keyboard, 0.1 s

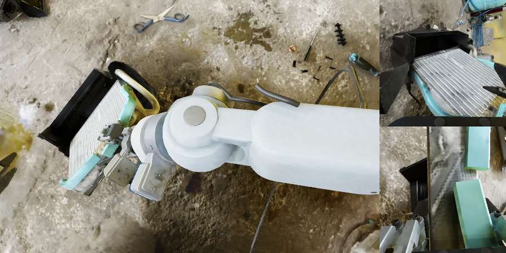R -103 602 51, -53 85 4, -76 -50 42, 44. L -289 610 13, 41 44 80, 39 -87 29, 100. Camera 878, 11 98 15, 99 -11 0

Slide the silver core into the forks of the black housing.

R> a2 f7 w5 x44
